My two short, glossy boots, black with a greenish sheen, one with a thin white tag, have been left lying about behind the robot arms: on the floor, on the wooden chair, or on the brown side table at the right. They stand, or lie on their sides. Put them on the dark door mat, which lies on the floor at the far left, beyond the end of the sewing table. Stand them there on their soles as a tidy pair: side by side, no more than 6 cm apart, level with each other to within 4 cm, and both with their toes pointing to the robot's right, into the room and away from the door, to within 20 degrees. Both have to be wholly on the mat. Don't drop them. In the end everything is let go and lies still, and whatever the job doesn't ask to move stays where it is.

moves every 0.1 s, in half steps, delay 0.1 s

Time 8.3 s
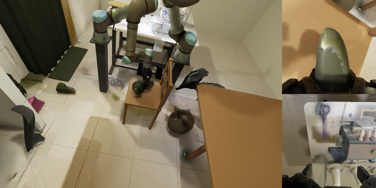C551 R659594622503589546401497514087 L554747481508590457522457413061

L492502518432500488490
L492502518432500488490
L493524516441500490490
L493548514451500492490
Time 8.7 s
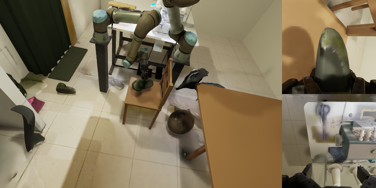C551 R659594622503589546401497514087 L552748484516558420516419444061

L496558509471500496490
L495550507483500497490
L497534503
L497526503
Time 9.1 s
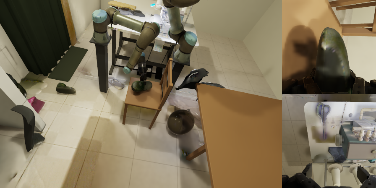C551 R659594622503589546401497514087 L552756485517547413514412455061

L498514502
L498508502
hold
hold
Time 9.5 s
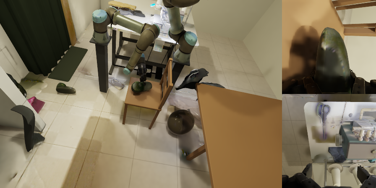C551 R659594622503589546401497514087 L552758485517546413514411456061

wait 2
L498502500500500500527
L500502500502500500527
L500502500502500500527
L500502500500500500518
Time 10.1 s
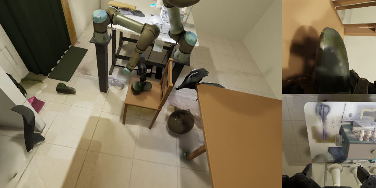C551 R659594622503589546401497514087 L552758485517546413514412455075

L502498498500500500507
hold
L497498515
L494492530
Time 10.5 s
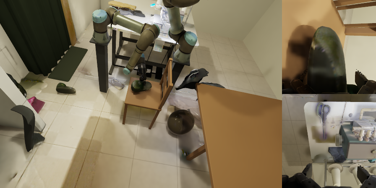C551 R659594622503589546401497514087 L552758486517547413514412455087

L493490544
L493490544
L493490544
L491488545
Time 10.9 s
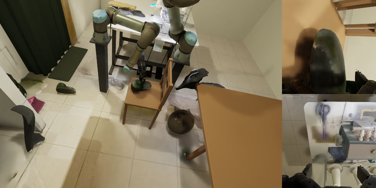C551 R659594622503589546401497514087 L550757493517547413514412455087

L492474549
L492458549
L493424532511502506500
L491400514523506511500
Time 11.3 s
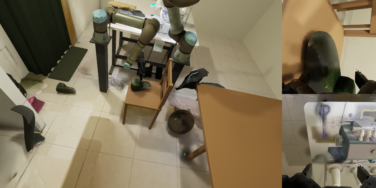C551 R659594622503589546401497514087 L549751501516547414514412454087

L491392488543510519500
L490402472554514525500
L488432462564516529500
L488456464564514529500
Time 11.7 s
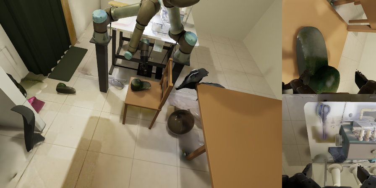C551 R659594622503589546401497514087 L547734499503571429521430431087

L489484466564514529500
L490492463563514527500
L490498465563516527500
L489496466561514528500
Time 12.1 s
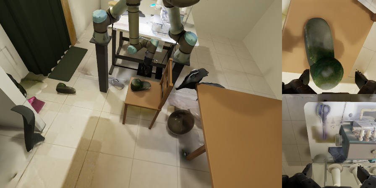C551 R659594622503589546401497514087 L545730493482592464523468408087

L493496475548510522500
L494496481534508515500
L498498490516504507500
L499502496507502503500
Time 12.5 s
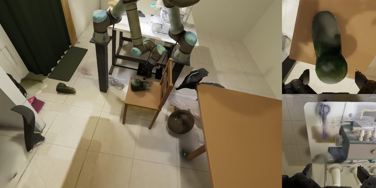C551 R659594622503589546401497514087 L543730488469595492519498402087

hold
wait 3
L495522503
L490544502
L484568503
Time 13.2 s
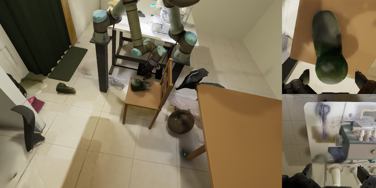C551 R659594622503589546401497514087 L543732488468595493519500402087

L480578502500502500500
L482568502
L485552499
L489534496
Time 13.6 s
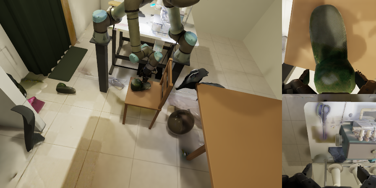C551 R659594622503589546401497514087 L540744489468595494518500402087

L489530496
L487524495
L481522498
L477518497
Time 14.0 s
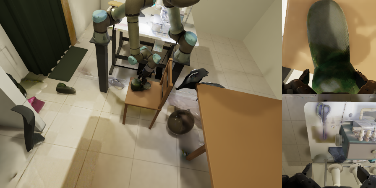C551 R659594622503589546401497514087 L538750488468595494518500402087

L477518497
L478516494
L479516496
L485508497
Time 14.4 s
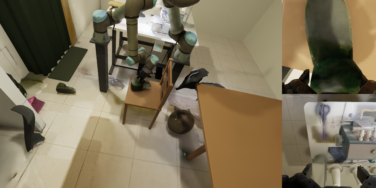C551 R659594622503589546401497514087 L534753488468595494518500402087

L492502500
L498498498500500500467
L500498498500500500467
L500498498500500500469
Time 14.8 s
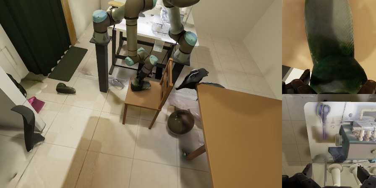C551 R659594622503589546401497514087 L533753487468595493518499402083

L498498502502500502474
L498498502502500502474
L498500502502500502474
hold
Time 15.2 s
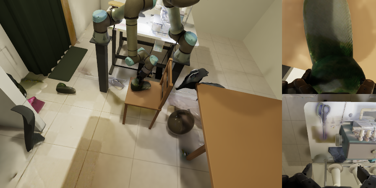C551 R659594622503589546401497514087 L533753487468595494518500402081

hold
L498472502
L497446503
L472408492500502500490
L447396483
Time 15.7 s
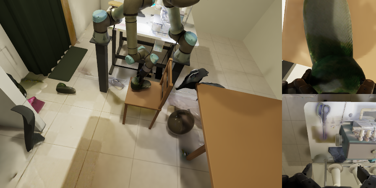C551 R659594622503589546401497514087 L532747488467594495518501402081

L395418467498506498490
L361452460498506498490
L333482456498508500490
L333488456500508500490
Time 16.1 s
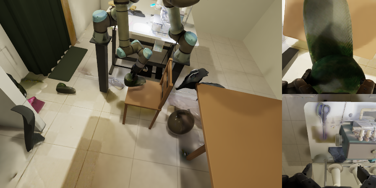C551 R659594622503589546401497514087 L513735483468595495515500401081

L332498460500508500490
L329502465500508500490
L330510469498508500490
L329518473500510500490
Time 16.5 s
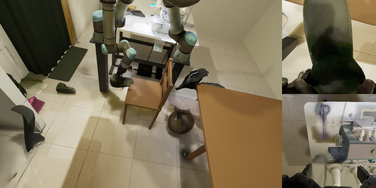C551 R659594622503589546401497514087 L482734476468595497510500400081

L328526482500510500490
L328528488500508500490
L328534500500508500490
L330538508500508500490
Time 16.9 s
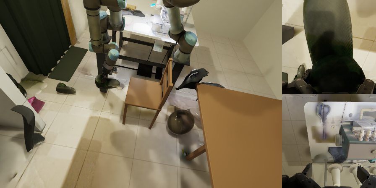C551 R659594622503589546401497514087 L450739472468595498504499400081

L335544521500510500490
L336548529500510500490
L340552545500510500490
L344554554500508500490
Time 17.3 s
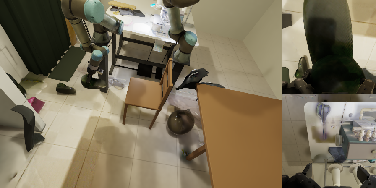C551 R659594622503589546401497514087 L420747476468595500498499400081

L351558569500508500490
L359562577500508500490
L366566590500508500490
L371566597500508500490
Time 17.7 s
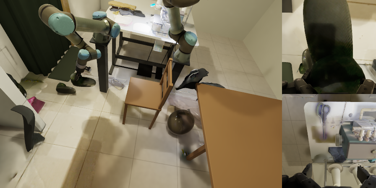C551 R659594622503589546401497514087 L390760491468595502492499400081

L379568606500508500490
L384570609500508500490
L392574615500508502490
L398574618500508502490
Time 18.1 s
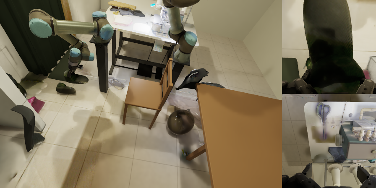C551 R659594622503589546401497514087 L371771508468595503488499401081

L406576624500508500490
L408578626500508500490
L413578629500506500490
L417580630500506500490
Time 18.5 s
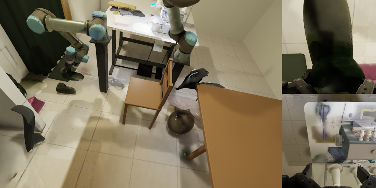C551 R659594622503589546401497514087 L353785530468594505483499401081

L420578634500506500490
L423580635500506500490
L427578636500506500490
L429578638498506500490
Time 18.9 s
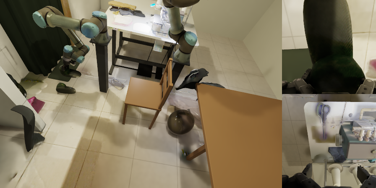C551 R659594622503589546401497514087 L339799555468594506480500402081

L432578639498506500490
L432580639500506500490
L431578637500506500490
L431578637500506500490
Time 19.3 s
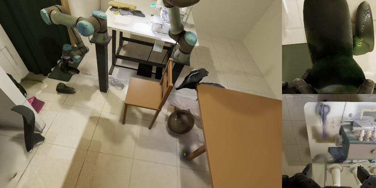C551 R659594622503589546401497514087 L326814580468595507476499403081

L432578639500506500490
L432578641
L428576634500504502490
L425574627
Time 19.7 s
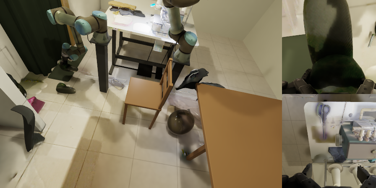C551 R659594622503589546401497514087 L312830609468594508473499404081

L419572609
L417568600
L432556572
L448542554
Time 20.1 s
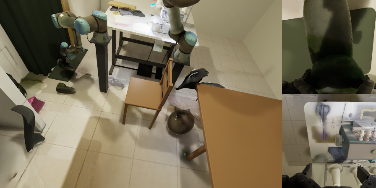C551 R659594622503589546401497514087 L299841625468594508472499404081

L475522526
L488508513
hold
hold
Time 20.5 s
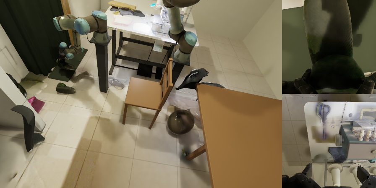C551 R659594622503589546401497514087 L294846630468594508472499404081

hold
L486516511500502500490
L473532518
L455554528
L447566530500502500490
L458562523
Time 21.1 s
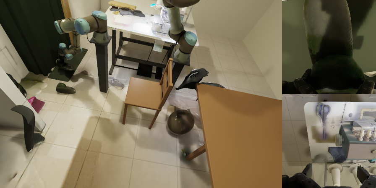C551 R659594622503589546401497514087 L287854635468594509471499404081

L474548514
L493532504
L497524503
L502514498
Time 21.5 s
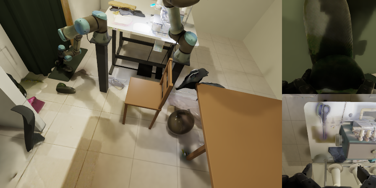C551 R659594622503589546401497514087 L284861636468594509470499405081

L500506500
L502502498
hold
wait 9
L503502497500500498514
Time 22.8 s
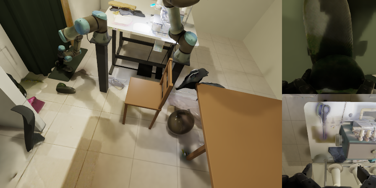C551 R659594622503589546401497514087 L283861637467594509470499405081

L503504497500500498506
L502502498500500498506
hold
L500500500
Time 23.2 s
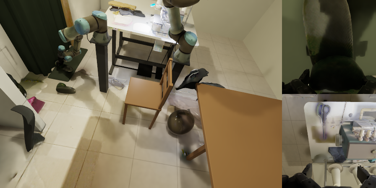C551 R659594622503589546401497514087 L284862636468594509470499405087

L500500502
L508480498
L518460496
L529424494
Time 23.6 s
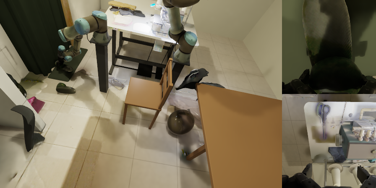C551 R659594622503589546401497514087 L285860636469595508470499405087

L534406495
L540380475500498500500
L543372460500498498500
L553398411496492491500
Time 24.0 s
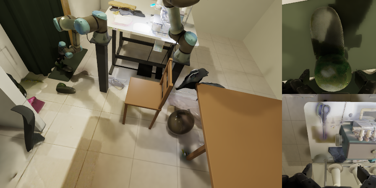C551 R659594622503589546401497514087 L292843632469595508471499404087

L556434378493488487500
L559468346490484484500
L558478342490484484500
L553490339490482484500
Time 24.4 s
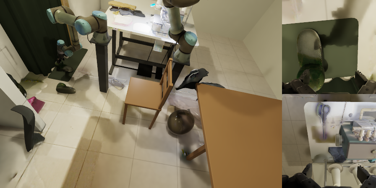C551 R659594622503589546401497514087 L302831610477597502478496403087

L553494339492482483500
L553500339492484483500
L553502339494484481500
L553506339494482481500
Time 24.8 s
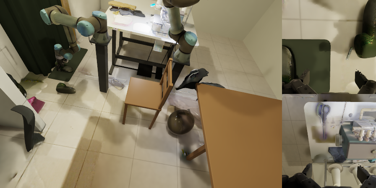C551 R659594622503589546401497514087 L313830580488599495488493401087

L553504337493480479500
L552506342493482479500
L549506346495482478500
L538506383497486484500
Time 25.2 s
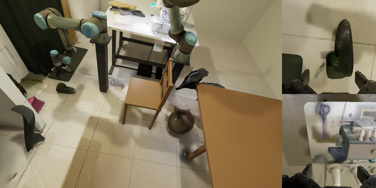C551 R659594622503589546401497514087 L323832550502599490499490401087

L527502415497490488500
L510500461499496494500
L502500481
hold
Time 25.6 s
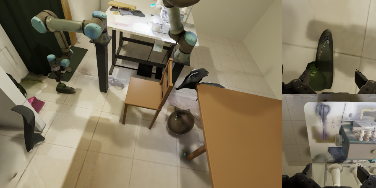C551 R659594622503589546401497514087 L327832536510599489504489401087

hold
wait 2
L507520503
L514542507
L525576513500502500500
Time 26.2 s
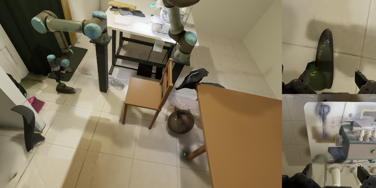C551 R659594622503589546401497514087 L328834536510599489504489401087

L530594516
L532598514
L527590511500502500500
L517566504
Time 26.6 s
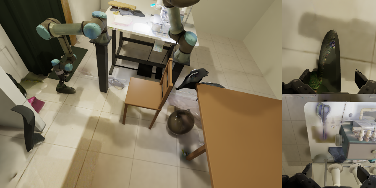C551 R659594622503589546401497514087 L332850539509599489503489401087

L510550500
L505536497
L507534496
L507530496
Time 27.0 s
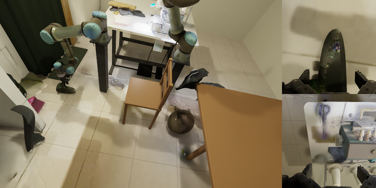C551 R659594622503589546401497514087 L334859539509599489502489401087

L507530496
L505530495
L507530496
L505528497
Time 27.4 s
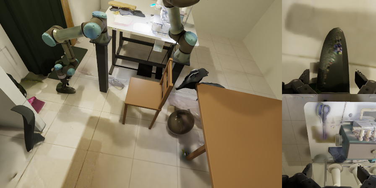C551 R659594622503589546401497514087 L334865538509599489502489401087

L507526496
L503514497
L505504497
L504496499500500500460
